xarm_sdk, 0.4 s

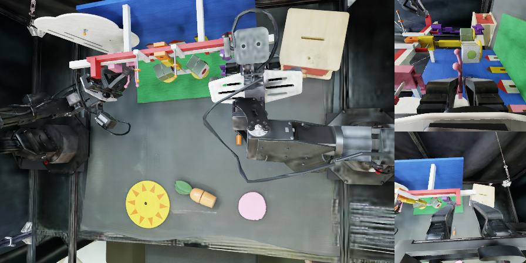R 169 -187 331, 76 5 -65, 6 -100 0, 36. L 199 135 187, 39 -92 -1, -2 0 -100, 4. Camera 1 -209 875, 5 23 -97, 1 -97 -23
right.set_servo_cartesian([169.1, -187.2, 331.0, -179.8, -49.6, 3.5])
right.set_gripper_position(485)
left.set_servo_cartesian([198.8, 135.4, 187.3, -90.5, -0.9, -156.8])
left.set_gripper_position(54)

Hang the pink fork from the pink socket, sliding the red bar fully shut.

right.set_servo_cartesian([181.3, -183.0, 314.2, -181.9, -49.4, 5.1])
right.set_gripper_position(471)
left.set_servo_cartesian([199.0, 135.5, 187.6, -90.5, -0.9, -156.8])
left.set_gripper_position(0)
